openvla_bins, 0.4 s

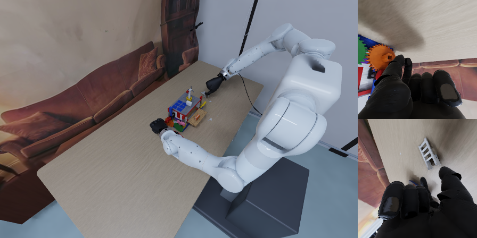R 228 -211 1228, -5 58 81, 91 -30 27, 46, tips -1 -122 193, 1 -176 197, -6 -136 119, 4 -135 105, 26 -135 103. L -105 38 1025, 26 -5 96, -78 -59 18, 15, tips 21 140 188, 21 166 184, -2 143 106, 14 142 90, 40 133 86. Camera 843, 0 -67 -75

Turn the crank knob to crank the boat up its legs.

128 128 128 128 128 128 136 128 128 128 128 128 128 128 128 128 128 128 128 128 128 128 120 116 123 128 128 128 0 128 128 128 128 128 128 128 128 128 128 128 128 128 128 128
